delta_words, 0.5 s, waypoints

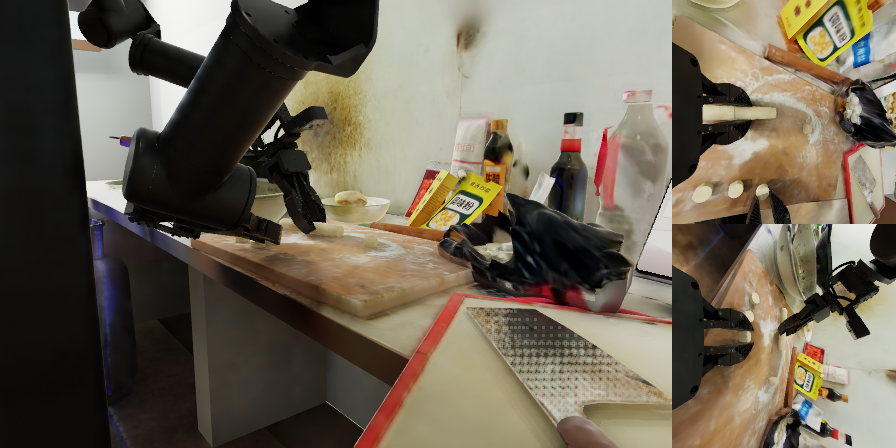R -110 156 759, 43 41 80, 88 0 -47, 21. L -45 169 919, 41 86 -29, -58 -1 -82, 23. Camera 208, 0 18 98, 100 0 0

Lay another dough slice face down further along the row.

R down 11 near 3 tipaway 0 close 1 L right 0 close 3
